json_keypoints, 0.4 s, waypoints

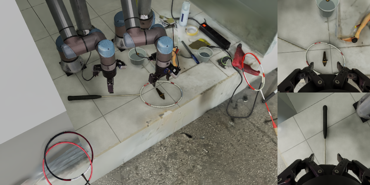R 368 -101 108, 0 0 -100, -87 49 -1, 87. L 499 148 108, 0 0 -100, 8 100 0, 87. Camera 1152 -429 1223, -48 32 -82, 55 84 0
{"right": {"points": [367.6, -100.8, 228.2, 414.8, -127.7, 108.6, 321.6, -74.7, 107.9]}, "left": {"points": [499.5, 147.5, 227.7, 503.7, 201.5, 107.9, 494.7, 94.5, 107.5]}}

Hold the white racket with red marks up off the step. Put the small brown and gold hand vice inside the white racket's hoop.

{"right": {"points": [366.9, -101.7, 228.0, 413.4, -128.0, 107.8, 320.0, -74.8, 108.2]}, "left": {"points": [499.6, 147.9, 227.5, 504.0, 201.7, 107.7, 495.1, 94.7, 107.4]}}
